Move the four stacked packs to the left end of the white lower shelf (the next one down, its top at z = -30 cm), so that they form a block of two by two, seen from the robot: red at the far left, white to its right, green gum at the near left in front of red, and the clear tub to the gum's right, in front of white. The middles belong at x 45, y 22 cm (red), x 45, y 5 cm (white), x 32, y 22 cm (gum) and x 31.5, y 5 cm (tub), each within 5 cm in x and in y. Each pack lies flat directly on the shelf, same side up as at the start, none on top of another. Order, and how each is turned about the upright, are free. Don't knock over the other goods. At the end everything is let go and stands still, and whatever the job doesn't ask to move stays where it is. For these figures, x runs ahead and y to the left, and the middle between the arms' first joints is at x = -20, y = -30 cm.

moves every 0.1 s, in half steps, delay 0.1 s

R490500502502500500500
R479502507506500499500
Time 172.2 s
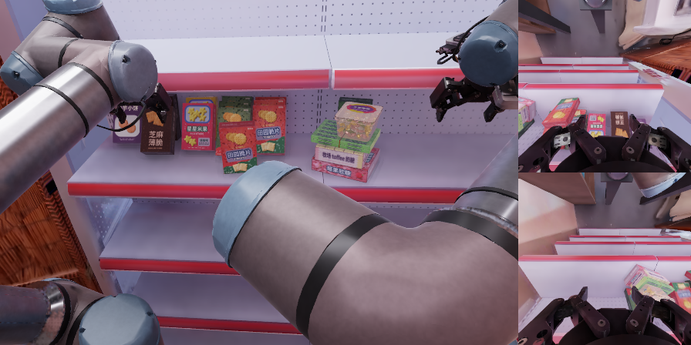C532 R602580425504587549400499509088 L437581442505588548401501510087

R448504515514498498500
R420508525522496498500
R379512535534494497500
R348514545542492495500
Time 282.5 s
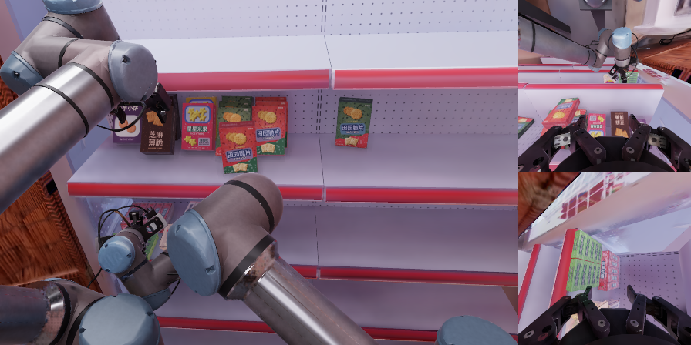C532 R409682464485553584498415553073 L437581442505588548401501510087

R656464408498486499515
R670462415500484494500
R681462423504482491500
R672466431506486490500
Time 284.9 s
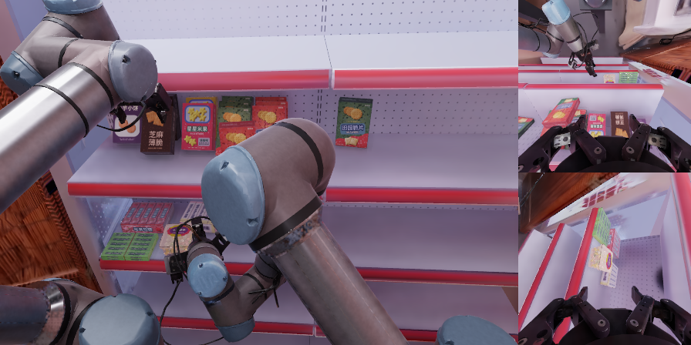C532 R454674444477549584488413547088 L437581442505588548401501510087

hold
hold
hold
hold
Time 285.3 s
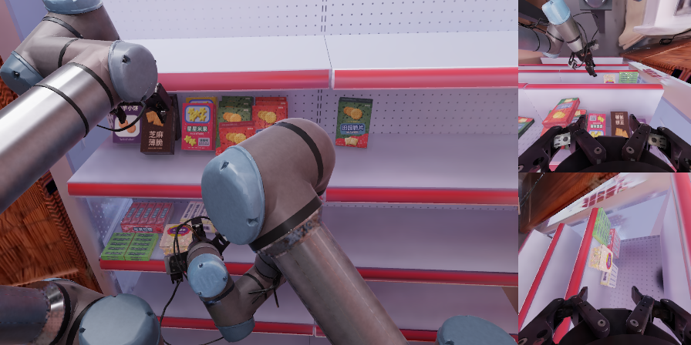C532 R454674444477549584488413547088 L437581442505588548401501510087

done
